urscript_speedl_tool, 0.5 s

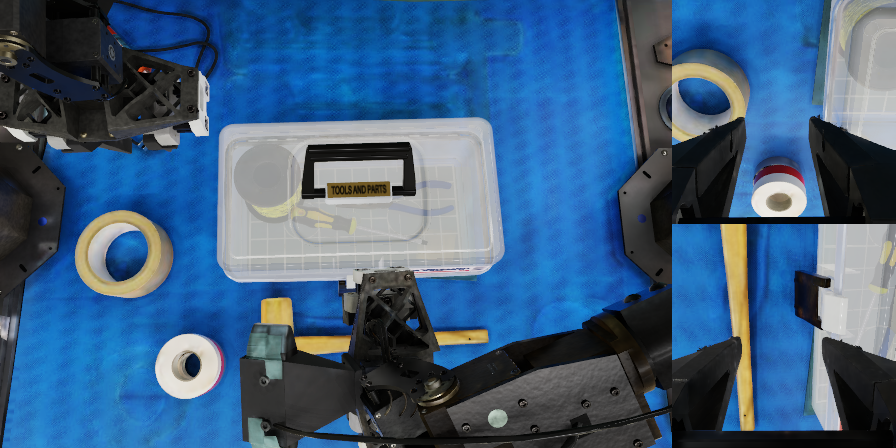R 28 503 -9, -20 95 22, -4 -23 97, 43. L -180 451 176, -1 100 3, 100 1 4, 29. Camera 678, 0 98 20, 100 0 0

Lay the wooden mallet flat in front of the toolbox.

speedl(in_tool([0.000, -0.001, -0.001, 0.00, 0.00, 0.00]), a=5) # right
rq_move(76) # right
speedl(in_tool([0.000, 0.000, 0.000, 0.00, 0.00, 0.00]), a=5) # left
rq_move(133) # left
